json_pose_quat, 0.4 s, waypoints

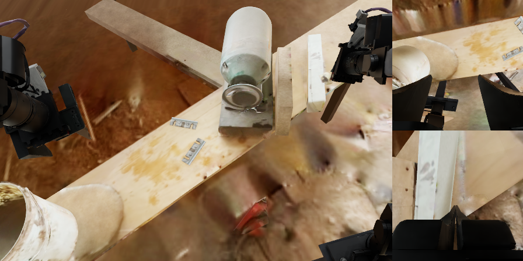R 451 -426 39, 72 -1 -70, -31 -90 -30, 0. L 347 265 230, 37 6 -93, 17 -99 1, 85. Camera 14 -8 670, 52 1 -85, -24 -96 -15
{"right": {"position": [0.451, -0.426, 0.039], "rotation": [0.082, -0.898, 0.205, -0.379], "gripper": 0.000}, "left": {"position": [0.347, 0.265, 0.230], "rotation": [0.013, -0.978, -0.085, -0.190], "gripper": 0.085}}

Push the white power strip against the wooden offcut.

{"right": {"position": [0.470, -0.386, 0.032], "rotation": [0.080, -0.896, 0.205, -0.385]}, "left": {"rotation": [0.013, -0.978, -0.085, -0.189], "gripper": 0.086}}
